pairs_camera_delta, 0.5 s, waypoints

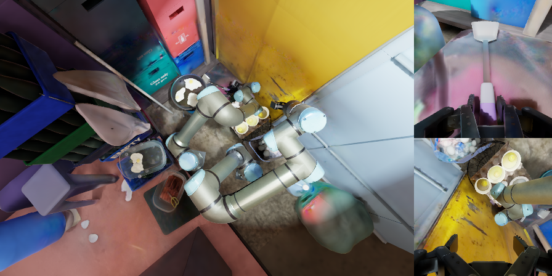R 382 -169 773, 16 -38 91, -98 -14 11, 88. L 180 -421 1361, -53 -21 82, 45 -89 6, 38. Camera 1439, -8 -11 -99

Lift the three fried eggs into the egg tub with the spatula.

L: position x=+1 y=+1 z=+8 rotation rx=+0.0 ry=+0.0 rz=-0.1 grip=-1
